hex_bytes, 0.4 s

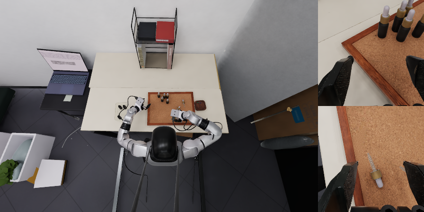R 106 946 277, -52 83 21, 20 -12 97, 57. L -110 953 399, 58 44 68, 77 -3 -64, 64. Camera 1045, -1 93 36, 100 1 0

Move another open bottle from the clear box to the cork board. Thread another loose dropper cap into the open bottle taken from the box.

78980184391F72B6E14C279E6125E3A357AD6D133C
